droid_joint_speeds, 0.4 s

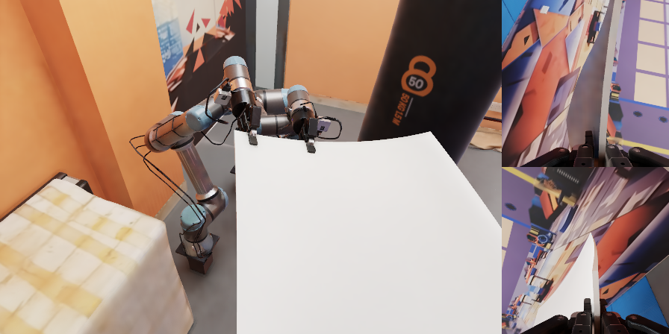R joints 79 -113 74 -118 -133 -98, 338 -430 1017, 53 -80 -29, -48 0 -88, 9. L joints 29 -67 49 -159 -95 78, 486 -343 967, 40 -91 -4, 20 5 98, 9. Camera 614 -1097 1570, -29 69 -67, 92 39 0

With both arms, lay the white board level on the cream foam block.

[0.03, -0.01, 0.06, -0.13, -0.05, -0.04, 1.00, 0.00, 0.02, -0.01, -0.07, -0.01, 0.02, 1.00]
